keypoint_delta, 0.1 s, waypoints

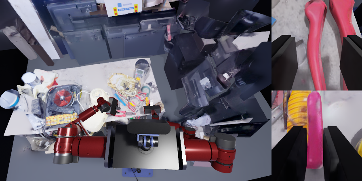R 152 1342 527, -4 75 66, 100 0 6, 12. L -155 1320 468, 41 91 3, -13 9 -99, 34. Camera 1392, 1 89 46, 100 -1 0

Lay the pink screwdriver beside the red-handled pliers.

R500495500512501501487501500 L499501499503499505501500496
